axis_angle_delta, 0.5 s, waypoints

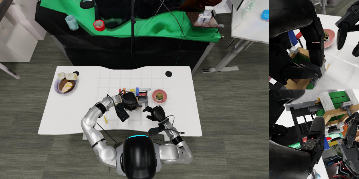R 247 -76 156, 30 65 -70, 65 39 65, 41, tips -9 61 129, -1 112 127, -44 50 62. L 277 16 193, -22 2 -98, 1 100 1, 7, tips -13 -80 123, -11 -97 122, -52 -47 58. Camera 1 3 1077, 42 -2 -91, -8 -100 -2

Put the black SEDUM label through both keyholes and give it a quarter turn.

right position: 0.0 0.0 0.1; rotation: -0.95 -0.27 0.17 0.5; gripper: 4.7; thumb: 0.0 0.1 0.0; index: 0.0 -0.1 0.0
left position: 0.0 0.1 -0.7; rotation: 0.86 0.51 -0.01 0.6; gripper: 0.0; thumb: 0.0 0.0 0.0; index: 0.0 0.0 0.0
